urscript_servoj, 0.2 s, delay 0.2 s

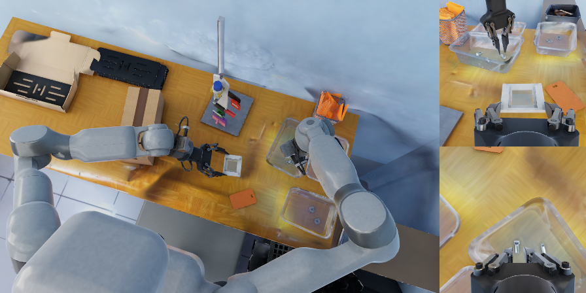R joints 47 45 -115 83 11 14 -51, 499 -319 30, 0 1 -100, 71 71 0, 21. L joints 9 -51 50 -104 -44 33 17, 397 -104 82, 14 -76 -64, -98 -19 0, 74. Camera 123 -169 1282, 26 9 -96, 31 -95 0
servoj([0.8159, 0.7875, -2.0156, 1.4553, 0.1852, 0.2478, -0.8861]) # right
rq_move(196) # right
servoj([0.1554, -0.8867, 0.8790, -1.8207, -0.7611, 0.5718, 0.3023]) # left
rq_move(44) # left

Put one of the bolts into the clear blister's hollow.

servoj([0.7749, 0.8013, -2.0167, 1.4343, 0.1760, 0.2435, -0.8594]) # right
rq_move(198) # right
rq_move(161) # left
